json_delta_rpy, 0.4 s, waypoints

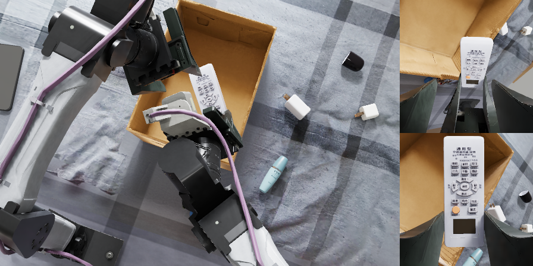R 311 45 192, 85 26 -46, 49 -73 48, 47. L 347 127 248, 33 -32 -89, 52 -72 45, 69. Camera 140 13 965, 17 6 -98, 33 -94 0

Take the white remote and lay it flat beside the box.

{"right": {"position": {"x": -0.1, "y": 14.1, "z": 13.0}, "rotation": {"roll": 1.5, "pitch": -1.1, "yaw": 1.5}, "grip": 0.03}, "left": {"position": {"x": -0.9, "y": -5.6, "z": 0.4}, "rotation": {"roll": -0.3, "pitch": 0.4, "yaw": -0.1}, "grip": 0.80}}
